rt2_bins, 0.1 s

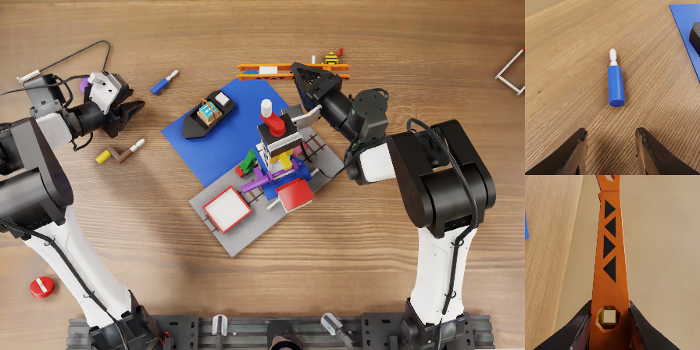R 488 -41 131, 76 65 -3, -3 8 100, 22. L 489 311 26, 61 -64 -47, -74 -67 -4, 32. Camera 29 21 890, 31 1 -95, -1 -100 -1

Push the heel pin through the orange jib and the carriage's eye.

0 128 128 128 128 128 128 255 128 128 128 127 129 129 166
